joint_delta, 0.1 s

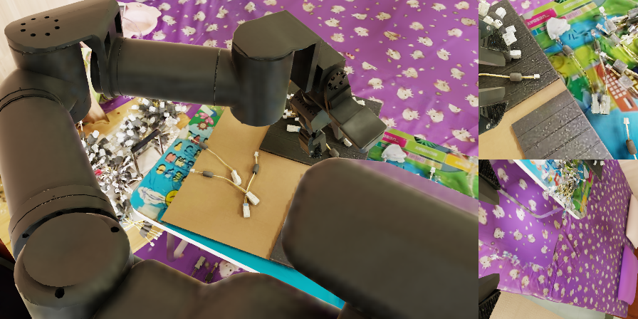R joints 48 -30 -85 -147 -51 64 55, 265 -424 158, 72 36 -60, 42 -91 -3, 82. L joints 92 125 90 -123 -5 41 -68, 484 146 61, 30 -16 -94, -83 45 -34, 28. Camera -73 44 722, 54 28 -80, 46 -89 0

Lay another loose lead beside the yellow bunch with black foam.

L499496501499501500498501
